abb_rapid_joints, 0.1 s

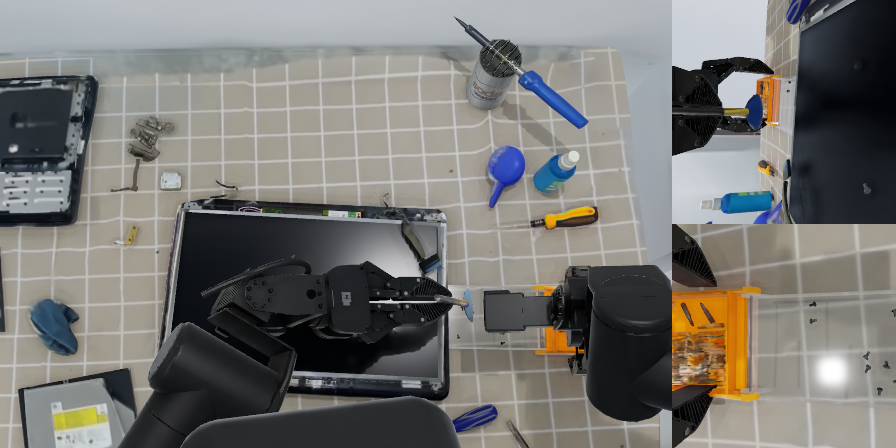R joints -35 -70 84 -130 10 67 46, 249 -334 4, -1 -14 -99, 100 -4 0, 87. L joints 7 12 -34 -115 162 -24 59, 266 -140 122, 4 -90 -44, 100 5 -2, 8. Camera 135 -14 1109, 23 -1 -97, -3 -100 0
T_ROB_R: MoveAbsJ [-35.2,-70.2,83.9,-130.1,10.1,67.3,46.2], vmax, fine, tool0;
T_ROB_R: g_MoveTo 86.9;
T_ROB_L: MoveAbsJ [7.0,11.8,-34.1,-115.5,161.8,-24.5,58.6], vmax, fine, tool0;
T_ROB_L: g_MoveTo 8.0;

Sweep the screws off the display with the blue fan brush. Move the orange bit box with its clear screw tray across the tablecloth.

T_ROB_R: g_MoveTo 64.7;
T_ROB_L: MoveAbsJ [7.5,12.6,-33.3,-117.2,162.3,-25.3,59.5], vmax, fine, tool0;
T_ROB_L: g_MoveTo 0.0;
